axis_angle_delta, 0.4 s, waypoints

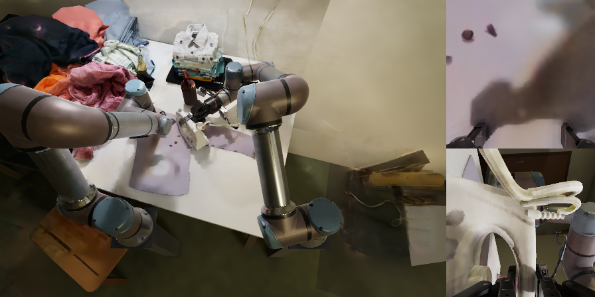R 448 148 112, -62 79 2, 7 2 100, 23. L 467 321 3, 1 0 -100, -41 91 -1, 87. Camera -192 -32 1053, 47 2 -88, 0 -100 -2

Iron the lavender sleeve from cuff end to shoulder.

right position: 0.2 0.5 0.1; rotation: 0.85 -0.52 -0.12 0.4; gripper: 0.0
left position: 0.0 0.0 0.0; rotation: -0.34 0.35 -0.87 0.7; gripper: 8.8
